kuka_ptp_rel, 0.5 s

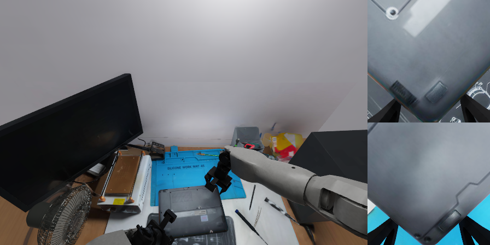R joints -51 -28 87 60 15 19 64, 556 -101 22, -23 19 -95, 63 78 0, 69. L joints 12 51 -66 -106 56 40 -22, 353 132 23, 30 -25 -92, -63 -78 1, 68. Torso joints -177. Base. Camera 157 61 875, 71 -1 -71, 0 -100 2

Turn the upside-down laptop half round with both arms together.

R: PTP_REL {A1 -1.14, A2 -1.94, A3 0.23, A4 1.97, A5 1.10, A6 -2.62, A7 1.49}
R: GRIP(62.4)
L: PTP_REL {A1 0.81, A2 2.22, A3 -1.83, A4 -1.52, A5 3.32, A6 2.93, A7 -2.76}
L: GRIP(62.1)
